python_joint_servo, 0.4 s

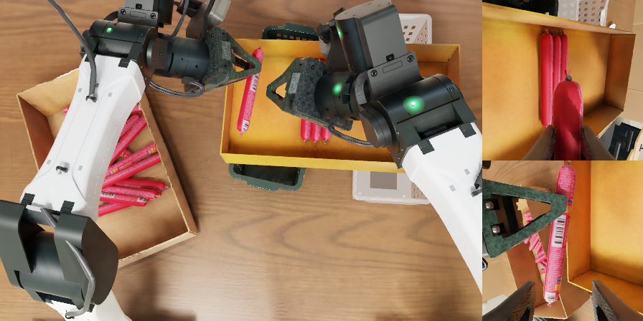R joints 24 100 90 -45 -31 43, 373 -2 256, 28 66 -70, -7 -71 -70, 39. L joints -11 117 102 -53 49 -22, 433 47 209, 11 -78 -62, -1 -62 78, 17. Camera 144 -3 875, 21 9 -97, 2 -100 -9
right.servo_j([0.423, 1.737, 1.573, -0.787, -0.537, 0.757])
right.gripper.move(0.039)
left.servo_j([-0.183, 2.035, 1.788, -0.933, 0.854, -0.387])
left.gripper.move(0.017)

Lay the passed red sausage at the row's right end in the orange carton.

right.servo_j([0.439, 1.744, 1.579, -0.793, -0.547, 0.757])
right.gripper.move(0.038)
left.servo_j([-0.193, 2.002, 1.772, -0.930, 0.868, -0.407])
left.gripper.move(0.009)
